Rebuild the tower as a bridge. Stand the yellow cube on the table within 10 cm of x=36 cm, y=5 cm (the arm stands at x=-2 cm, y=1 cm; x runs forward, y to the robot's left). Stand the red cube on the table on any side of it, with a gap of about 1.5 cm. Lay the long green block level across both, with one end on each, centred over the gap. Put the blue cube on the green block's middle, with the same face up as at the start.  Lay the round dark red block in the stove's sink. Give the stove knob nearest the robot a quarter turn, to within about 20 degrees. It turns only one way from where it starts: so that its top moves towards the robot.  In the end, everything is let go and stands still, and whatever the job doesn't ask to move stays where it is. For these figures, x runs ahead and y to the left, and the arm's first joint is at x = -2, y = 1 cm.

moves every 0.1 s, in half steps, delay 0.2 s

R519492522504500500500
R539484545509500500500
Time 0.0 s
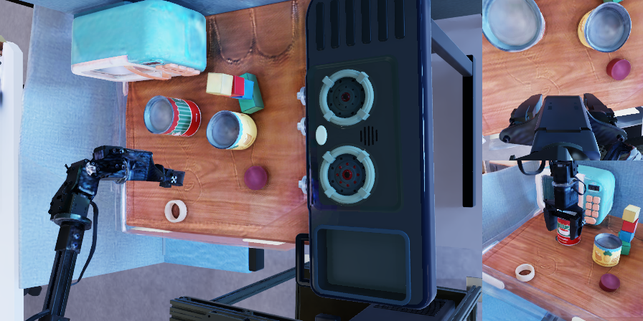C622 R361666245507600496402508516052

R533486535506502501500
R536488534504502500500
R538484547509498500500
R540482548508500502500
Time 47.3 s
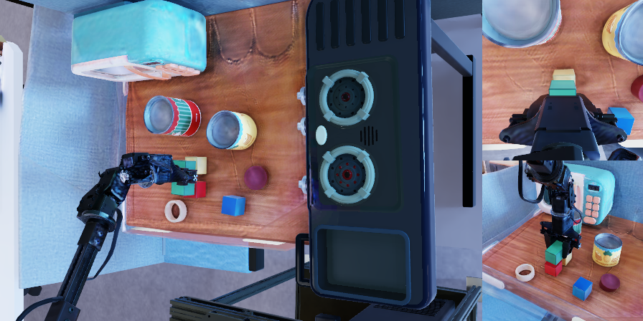C622 R358680244499600501400499505030

hold
R500500500498500499523
R500500500498500499523
R501500498500500500515
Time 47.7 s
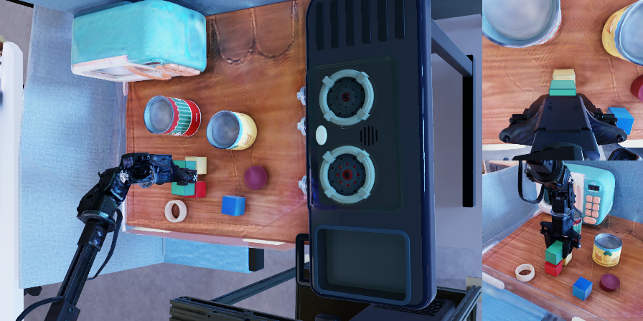C622 R358680244499600501400499505033

hold
hold
hold
hold
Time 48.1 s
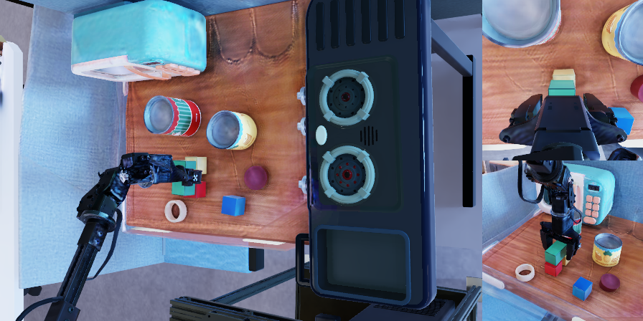C622 R358680244499600501400499505051

R498468503
R499438506502500501500
R522434489500502500500
R542436478502504501500
R561464465
R576486463501508498500
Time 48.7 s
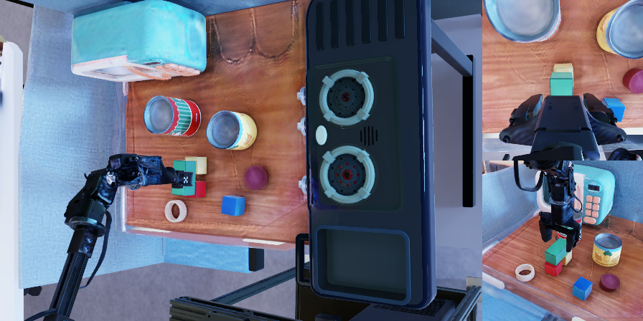C622 R359672243499600500400499505051

R579500462503510499500
R553496479504506500500
R539512483502506501500
R533526486
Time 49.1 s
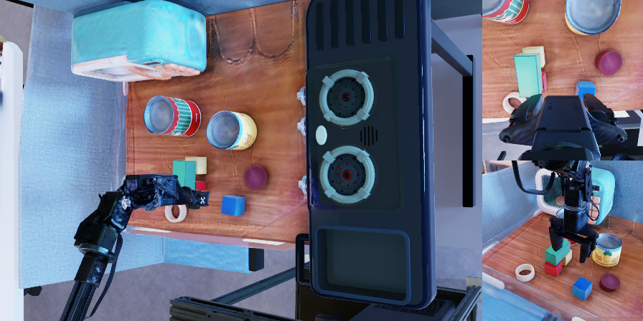C622 R371670236500600500400500507051

R532530479497504501500
R529526484497506501500
R523520488
R517514494
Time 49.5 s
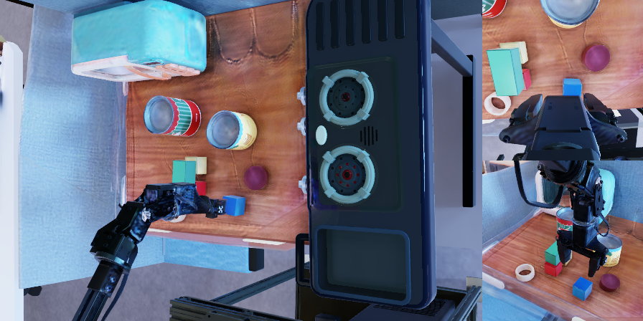C622 R377673233500600501400500508051

R510516494
R506516497
R505518498
R505518498
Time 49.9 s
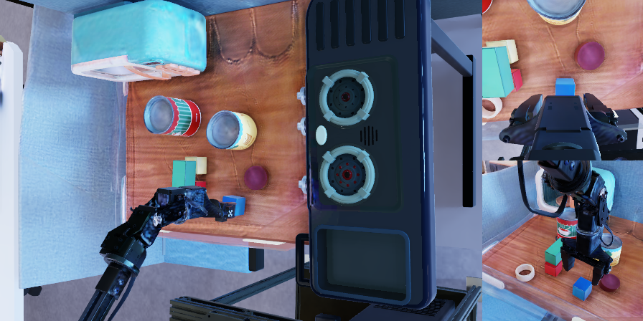C622 R379676232500600502400500510051

R506518497497502501500
R505516496
R504508500
R505504498
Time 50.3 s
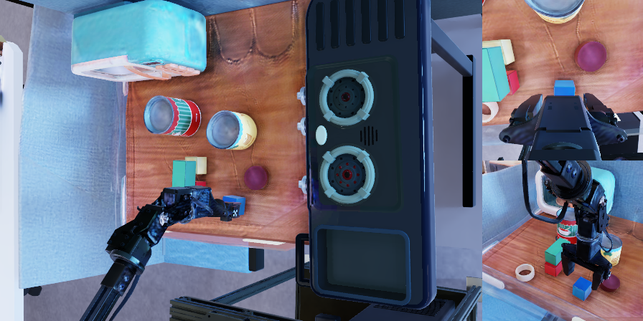C622 R379679232500600501400500510051

R504502500
R504502500
R503502499
hold
R504502500
R504500500
R504500500
R504502500
R503502499
hold
R504502500
R504514500
R504522500499504502500
R504526498
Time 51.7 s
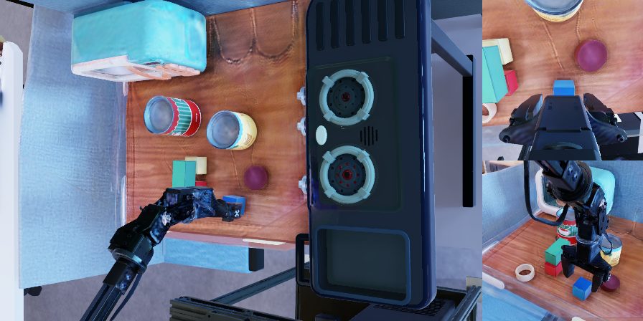C622 R379680232500600501400500510051

R504520498
R504518498
R505518498
R504518498
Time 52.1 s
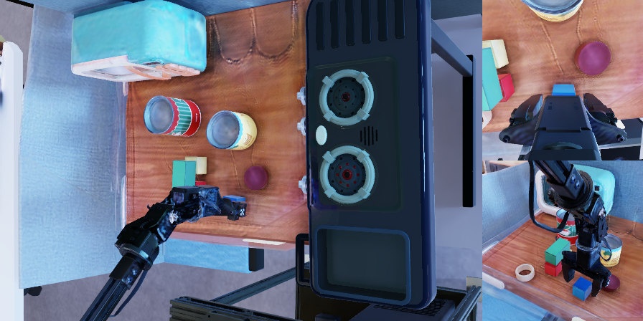C622 R379684232500600501401500510051

R505518498
R504512500
R504506498499502502494
R503502499502502501494
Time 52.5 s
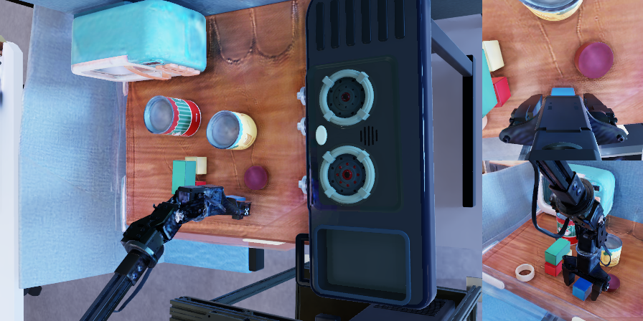C622 R380687232500600501401500510051

R503502499502502501488
R504502498499502502488
R503500499499502502488
R503500499499502502488
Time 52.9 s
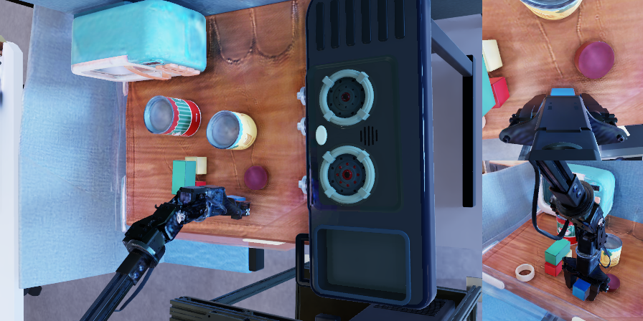C622 R380687232500600501401500510039

R504500500500502500488
R504500500500502500488
R504500500499502502494
R503500499499502502494
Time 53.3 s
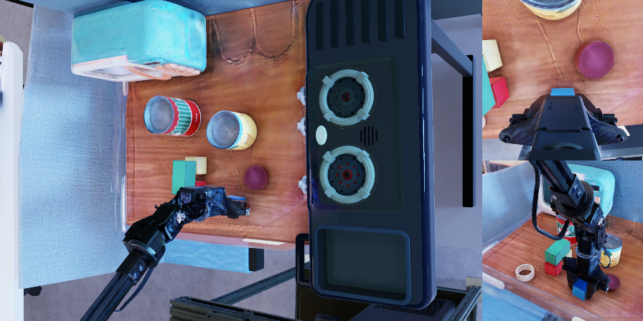C622 R380687232500600501401500510029

R504500500500502500494
R505502498499502502504
R503500499
hold
hold
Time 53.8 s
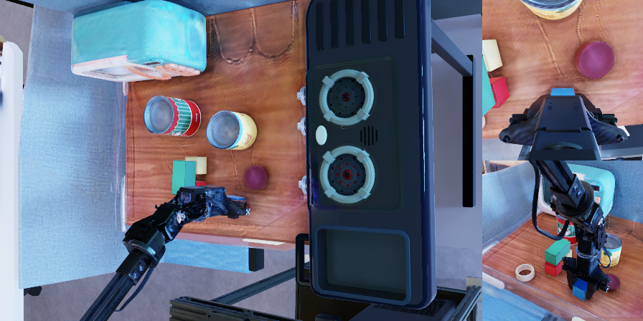C622 R380687232500600501401500510029

R504500500
R504500500
hold
hold
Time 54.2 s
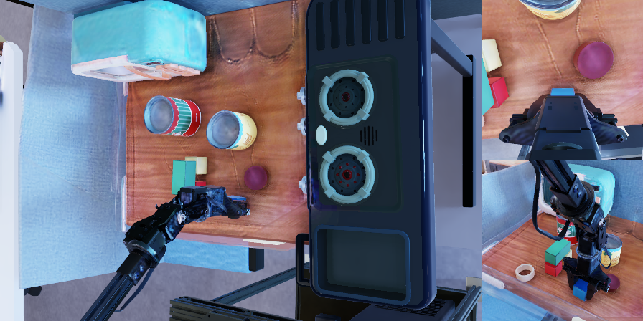C622 R380687232500600501401500510029

hold
R502472504
R502444505503500499500
R486426513504498500500
R470418524507496499500
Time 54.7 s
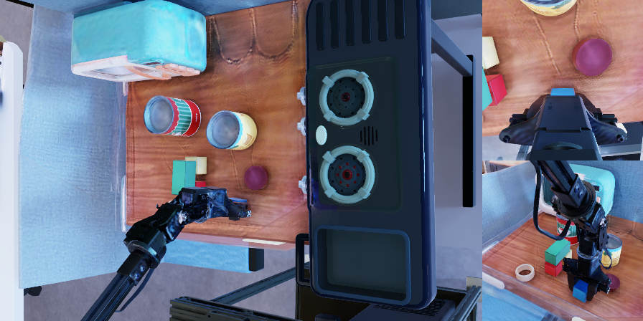C622 R380686231500600498401500510029

R451438530503494499500
R430458534501492498500
R427470532500490500500
R430478530500490500500
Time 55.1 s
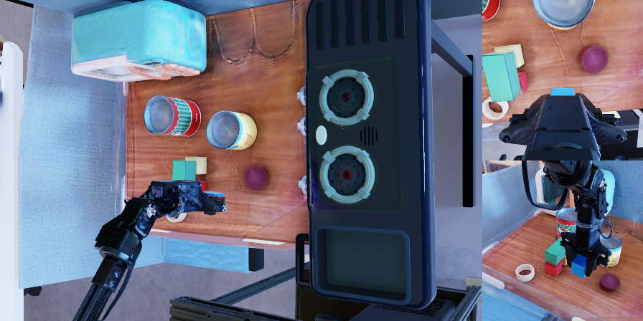C622 R375673235500600500401500510029

R443490523498494499500
R452492519
R459496511
R466494511498494499500
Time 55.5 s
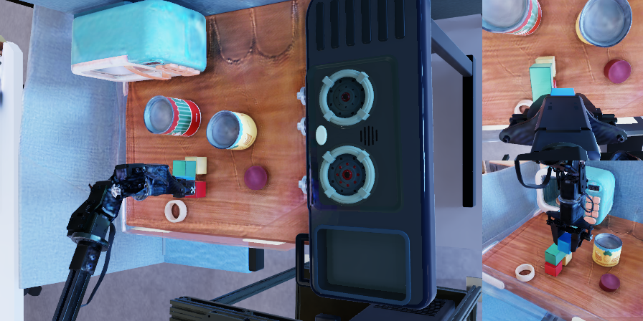C622 R365669241499600501400499507029

R478498506
R485506503
R490510501
R490512501
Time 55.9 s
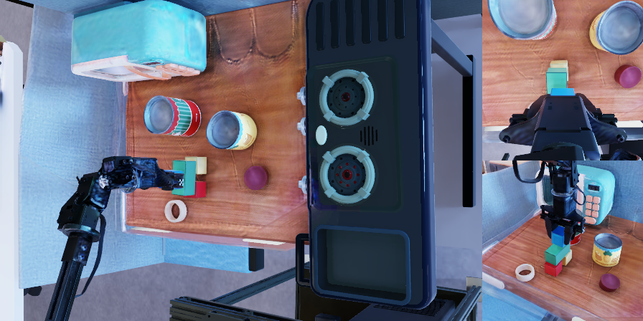C622 R360669243499600500400499505029

R487514502502500501500
R488514505
R488514505
R490508501
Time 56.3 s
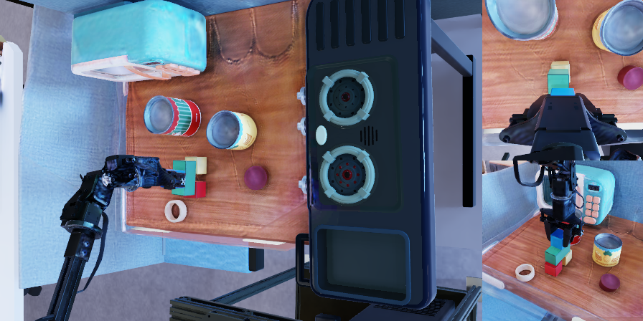C622 R359671243499600500400499505029

R491502500
R492500502
R493500501
R491500500
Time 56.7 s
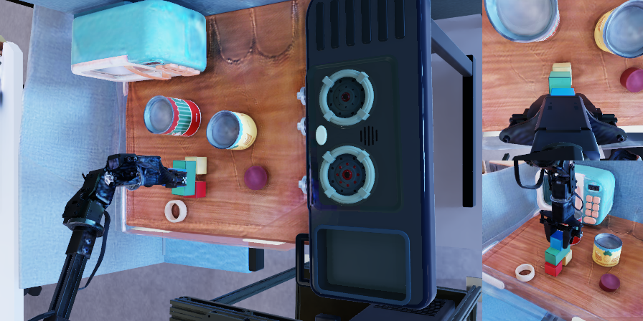C622 R359672244499600500400499505029

R492498502
R492500502
R495500502
R493500501
R493502501
R495500502
R492498502
R493500501
R493500501
R488500500
R488500500502500501524
R491500500502498501524
R493500501501500498516
R495500502
R493500501
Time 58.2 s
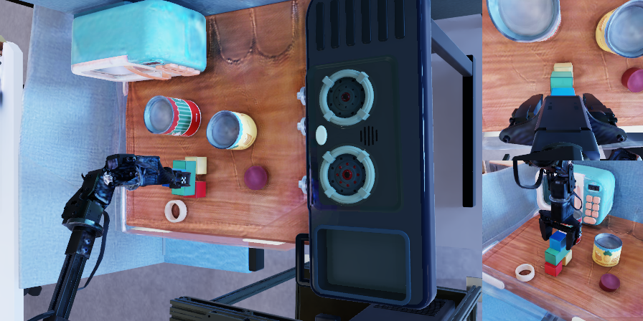C622 R358672244499600500400499505050

R496500500
R494502499
R493470501
R495440502502498501500
R501436498498482496500
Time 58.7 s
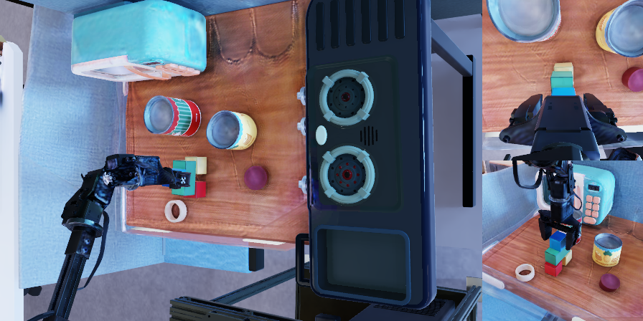C622 R358672243500600499400500506051

R508434502498468496500
R526452503494466494500
R543466501493468492500
R555490501490470490500
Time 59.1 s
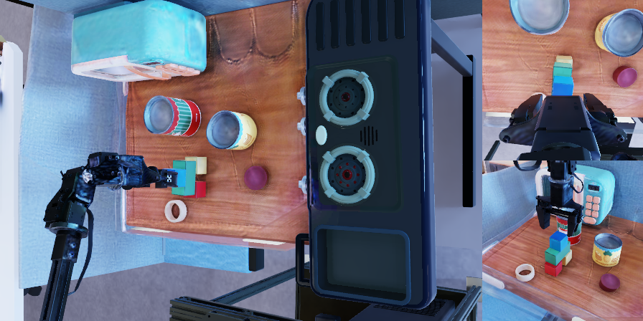C622 R359661243502600495401501487051

R561508502487470490500
R557514500487470490500
R558514498489470491500
R557516498488468493500
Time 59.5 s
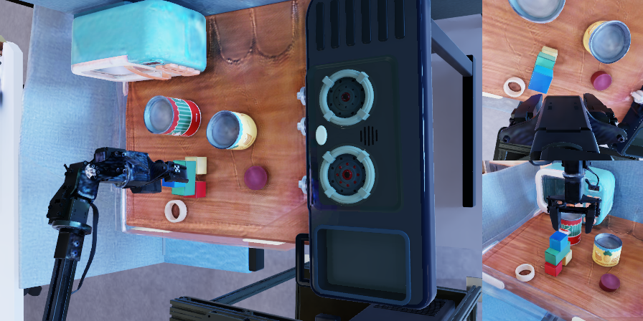C622 R368660243508599491406505466051

R557516498489468491500
R557518500489470491500
R556518499489468491500
R554524498489468491500
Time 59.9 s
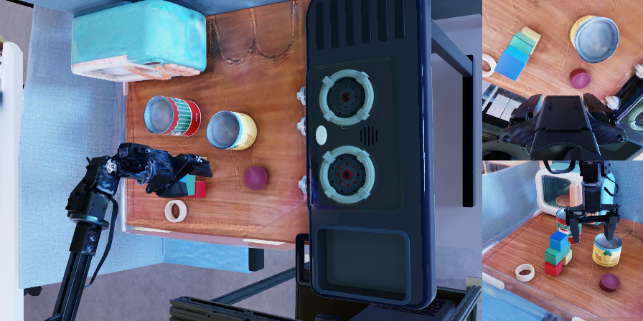C622 R379663243516598487418506444051

R548528500491468492500
R539538499491468492500
R531546499489468491500
R514530499492482493500
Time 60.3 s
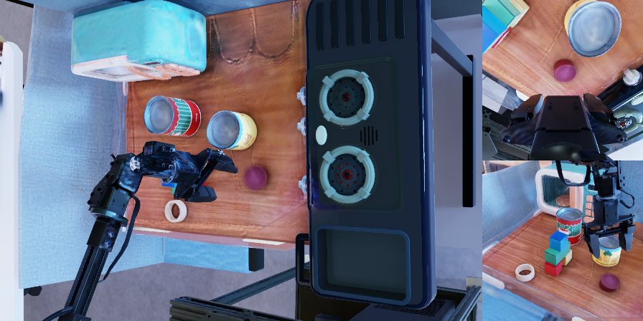C622 R388667243525596486434506425051

R503528499493484496500
R499528502495478497500
R496532500493478496500
R494526499496482495500
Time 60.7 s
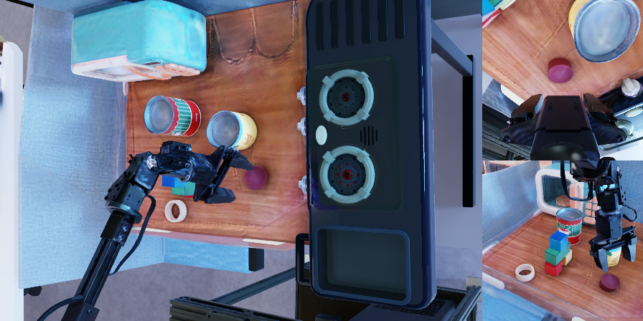C622 R391674243530594485446504416051

R495520502498484496500
R493516501497484498500
R494516503497486498500
R495516502498486496500
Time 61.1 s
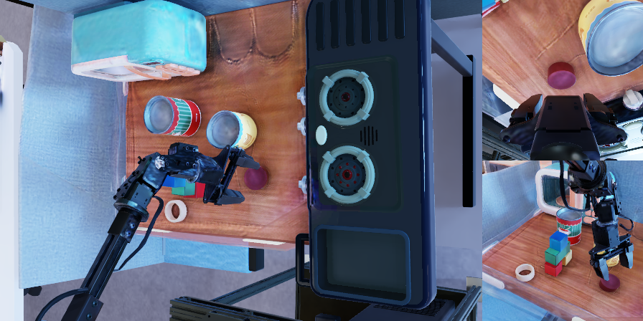C622 R392678243533593485454502411051

R496518502498486496500
R495512502498488496500
R495506502498492499500
R495504502
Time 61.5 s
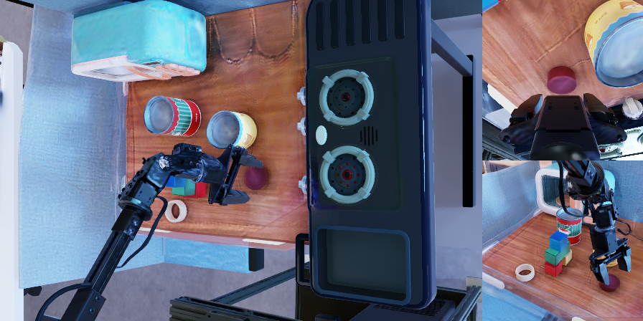C622 R392681243536592485460501408051

R496502502
R496500502
R495502502
R495502502
R495502502
R495500502
R495502502
R495502502
R495502502
R495500504
R495502502
R495512502501498498500
R495518502
R495520502499498497500
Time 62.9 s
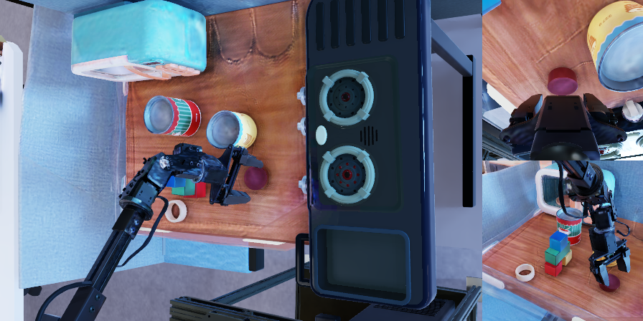C622 R392682243536592486462501408051

R495516502
R493516501
R494516503
R495516502
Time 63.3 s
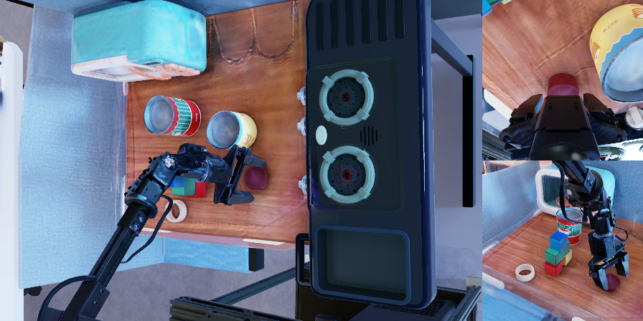C622 R392685243537592485462500408051

R493514501
R495506502500498500494
R495502502500498500494
R495502502501498498488
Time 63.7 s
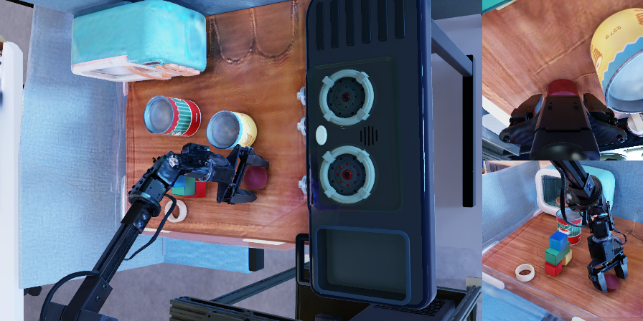C622 R392687243537592485462500408050

R495502502501498498488
R495502502501498498488
R495502502501498498488
R496502502501498498494
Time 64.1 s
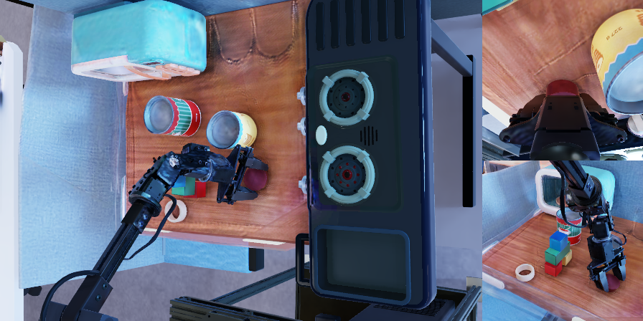C622 R391687243537592485461500408041

R495502502500498500494
R494502503502498501494
R495502502501498498504
R495500502
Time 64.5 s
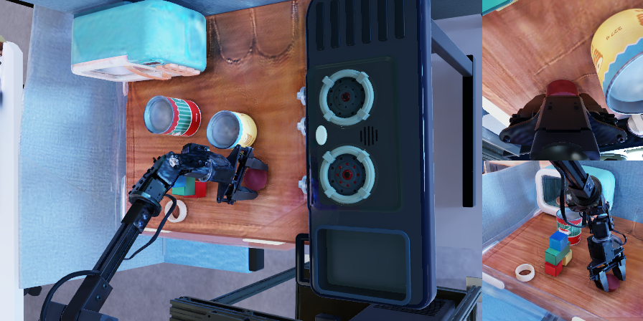C622 R391687243537592485461500408041

R495502502
R495502502
R495502502
R495502502
R495500504
R495502502
R496502502
R495502502
R495502502
R495500502
R494472506502498501500
R492444507503500502500
R499426502501506498500
R505416503504512498500
R524436486502514497500
R543456469498512495500
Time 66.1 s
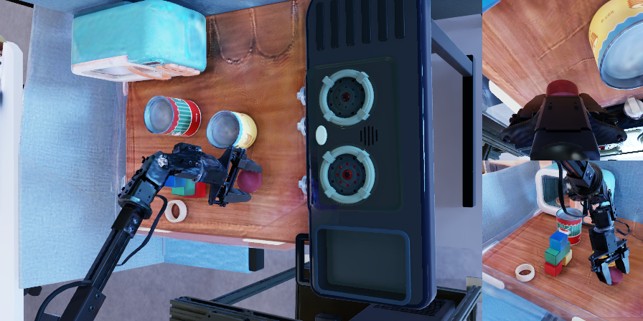C622 R392679242538591482460499408041

R557464461497514494500
R564478456498514496500
R570486457500514496500
R567490462501514494500
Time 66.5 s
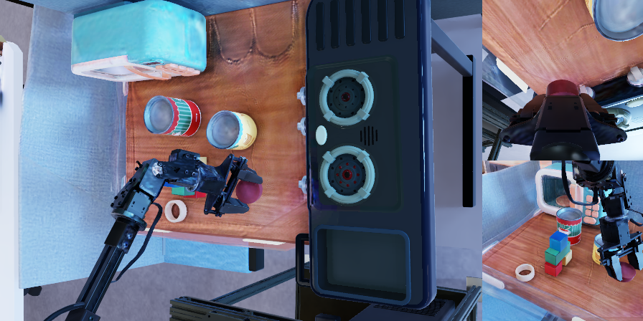C622 R399671237538590479452499412041

R566494461501514494500
R567492460500512496500
R566492457498512495500
R568492458499514493500
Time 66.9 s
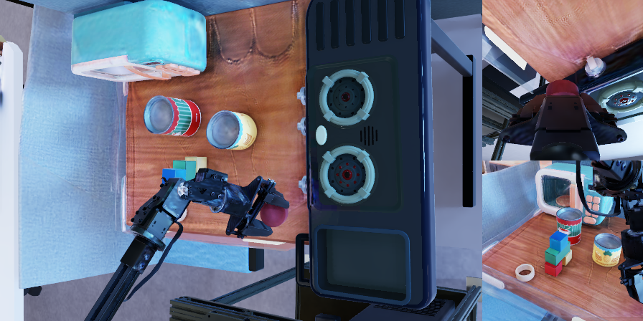C622 R411670229538589474445499417041

R568492458499514493500
R566494457498514495500
R564504456498514496500
R564514456498512496500
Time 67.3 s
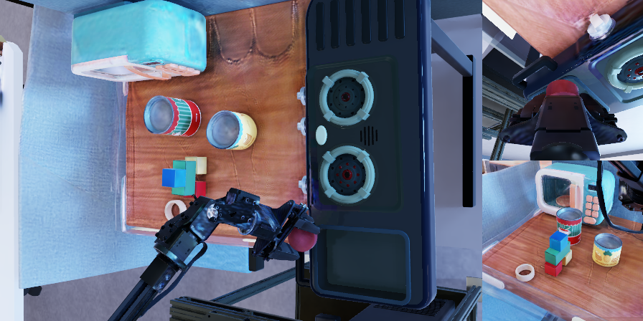C622 R424670220538587468437499422041

R559518457496512495500
R537512471497510498500
R521524484498508499500
R511534493499506497500
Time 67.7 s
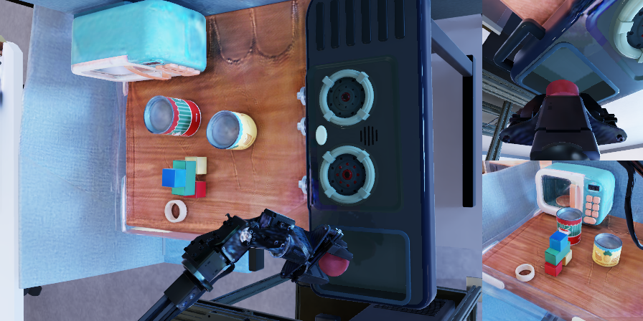C622 R434671214538585465432500427041

R508536493498504496500
R507532492498504496500
R506524494
R504516498
